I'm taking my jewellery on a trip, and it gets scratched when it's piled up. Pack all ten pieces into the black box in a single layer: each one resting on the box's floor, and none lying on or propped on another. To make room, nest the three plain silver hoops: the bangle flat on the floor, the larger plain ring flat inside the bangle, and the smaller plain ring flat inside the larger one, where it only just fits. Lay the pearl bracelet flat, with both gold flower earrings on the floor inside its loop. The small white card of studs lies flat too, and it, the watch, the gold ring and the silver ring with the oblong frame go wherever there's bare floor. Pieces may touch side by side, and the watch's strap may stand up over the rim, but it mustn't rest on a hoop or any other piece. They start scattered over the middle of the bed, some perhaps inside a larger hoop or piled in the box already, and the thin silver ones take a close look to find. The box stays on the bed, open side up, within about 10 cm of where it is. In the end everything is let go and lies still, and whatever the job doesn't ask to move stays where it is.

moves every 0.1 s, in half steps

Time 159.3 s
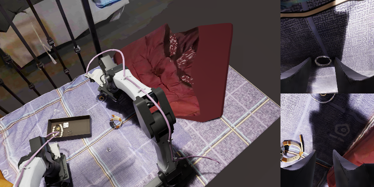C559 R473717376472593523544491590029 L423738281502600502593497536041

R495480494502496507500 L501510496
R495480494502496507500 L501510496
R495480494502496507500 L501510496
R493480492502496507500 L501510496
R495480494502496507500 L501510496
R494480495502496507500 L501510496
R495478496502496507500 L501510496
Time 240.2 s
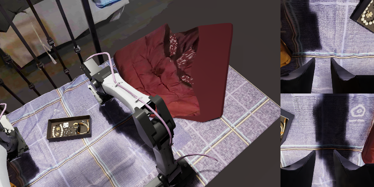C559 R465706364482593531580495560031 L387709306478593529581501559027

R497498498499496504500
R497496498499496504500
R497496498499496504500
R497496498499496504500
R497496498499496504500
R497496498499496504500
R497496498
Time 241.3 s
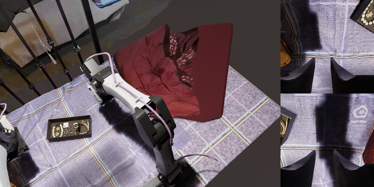C559 R464706364480593530579497561031 L387709306478593529581501559027

hold
hold
hold
hold
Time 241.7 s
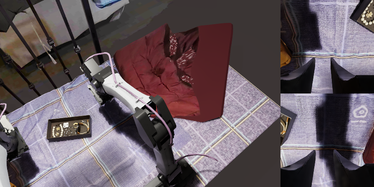C559 R464706363480593530579497561031 L387709306478593529581501559027

hold
hold
hold
hold
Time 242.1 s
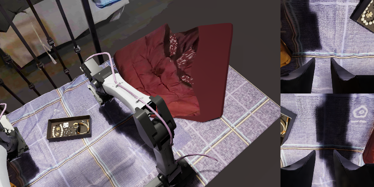C559 R464706363480593530579497561031 L387709306478593529581501559027

hold
hold
hold
hold
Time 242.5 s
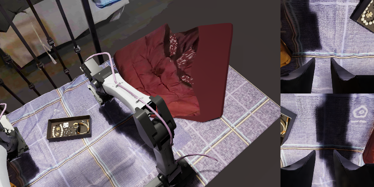C559 R464706363480593530579497561031 L387709306478593529581501559027

done
